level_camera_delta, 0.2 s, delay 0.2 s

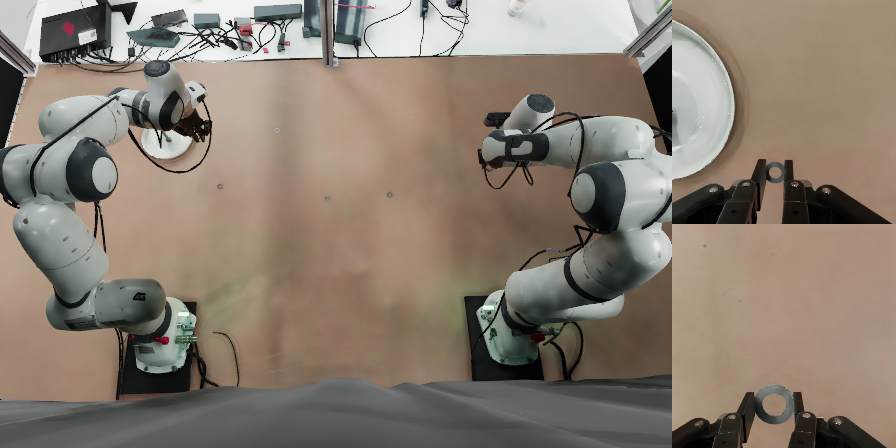R 507 1220 628, 0 100 1, 100 0 3, 36. L -476 1223 736, 0 100 0, 100 0 4, 18. Camera 1309, 0 95 33, 100 1 0

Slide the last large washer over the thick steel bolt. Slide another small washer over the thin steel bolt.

R560492517498500500464 L473495508500501501482
